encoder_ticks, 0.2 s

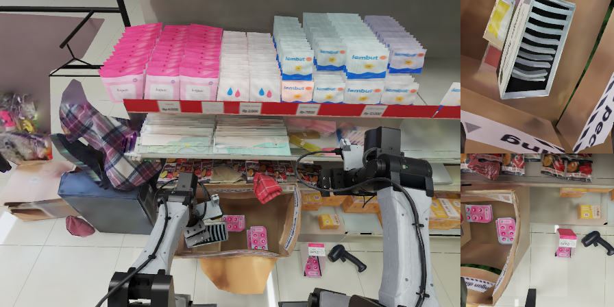R joints -13 77 97 -84 -7 -12, 277 -242 718, 45 2 -89, 2 -100 -2, 98. L joints -4 78 54 -55 5 62, 257 165 512, 18 -10 -98, -91 -39 -13, 98. Camera -59 73 1268, 63 -3 -77, -3 -100 2
1905,2926,3154,1096,1968,1912,98,1998,2936,2661,1420,2102,2757,98

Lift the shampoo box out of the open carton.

1905,2926,3154,1096,1968,1912,98,1958,2986,2598,1517,2083,2870,98
